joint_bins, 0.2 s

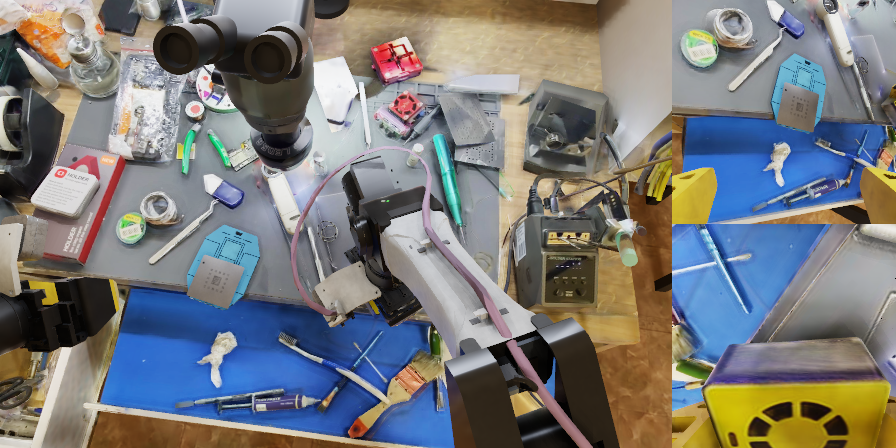R joints 26 118 81 -54 0 -102, 337 -72 20, -1 -1 -100, 79 61 -2, 63. L joints 33 64 51 -57 37 17, 247 269 176, 56 -35 -75, 1 -90 44, 75. Camera 128 -30 761, 37 5 -93, 12 -99 0

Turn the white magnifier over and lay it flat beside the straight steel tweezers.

128 131 135 125 128 152 152 128 128 128 128 128 128 201
